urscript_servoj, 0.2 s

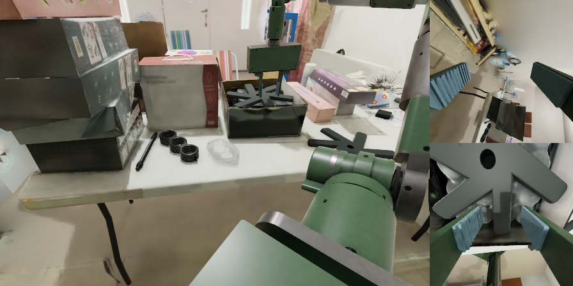R joints 80 46 -86 -77 132 93 42, 396 -694 149, -2 -6 -100, -74 -67 6, 54. L joints -80 7 -14 -138 71 -105 31, 336 476 264, 94 1 -35, 35 2 94, 86. Torso joints 348. Base. Head -52 34. Camera 112 -43 402, 52 -64 -56, -78 -63 -1
servoj([1.3993, 0.7974, -1.5025, -1.3467, 2.3025, 1.6176, 0.7280]) # right
rq_move(96) # right
servoj([-1.3913, 0.1191, -0.2412, -2.4075, 1.2462, -1.8353, 0.5475]) # left
rq_move(1) # left
set_torso([0.348])
set_base([0.000, 0.000, 0.0000])
set_head([-0.8991, 0.6016])

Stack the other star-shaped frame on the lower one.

servoj([1.3905, 0.7744, -1.5135, -1.3850, 2.2832, 1.5722, 0.7529]) # right
set_base([0.000, 0.000, 0.0002])
set_head([-0.8978, 0.6000])
